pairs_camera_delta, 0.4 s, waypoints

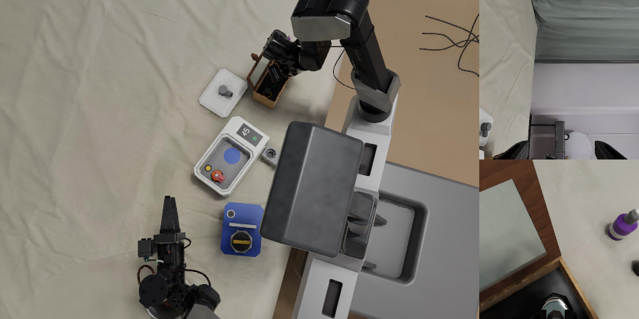R 125 -273 1054, -18 -13 98, 86 -50 10, 12. L -152 94 768, -5 -98 18, 0 -18 -98, 47. Camera 1062, 0 -18 -98

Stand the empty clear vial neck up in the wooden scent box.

R: position x=+1 y=+3 z=+12 rotation rx=+0.1 ry=+0.3 rz=+0.0 grip=-12 | L: position x=+0 y=+0 z=+0 rotation rx=+0.0 ry=+0.0 rz=+0.0 grip=+1
